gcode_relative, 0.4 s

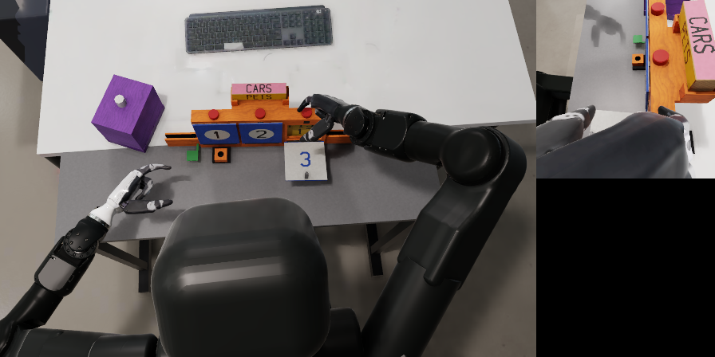R 480 -101 209, -12 68 -72, 99 5 -12, 67, tips -22 76 170, -24 156 176, -27 102 120, -46 104 116, -64 103 111. L 358 199 167, 8 -99 -14, 100 8 0, 69, tips -7 76 167, -7 159 176, 7 100 122, 26 105 118, 44 108 116. Camera 55 -34 1146, 31 1 -95, -2 -100 -2

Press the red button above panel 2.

T1 G91 G1 X-0.6 Y44.3 Z-0.8 A0.1 B0.0 C-3.2 S73.4
T2 G91 G1 X0.0 Y0.0 Z0.0 A0.0 B0.0 C0.0 S74.9
